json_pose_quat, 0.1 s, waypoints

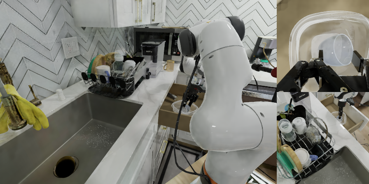R 463 -396 -145, 2 33 -94, 8 94 33, 55. Camera -103 368 426, 75 -47 -46, -53 -85 0
{"arm": {"position": [0.463, -0.396, -0.145], "rotation": [0.006, 0.040, 0.985, 0.166], "gripper": 0.055}}

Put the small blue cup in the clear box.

{"arm": {"position": [0.468, -0.396, -0.141], "rotation": [0.008, 0.039, 0.984, 0.173], "gripper": 0.016}}
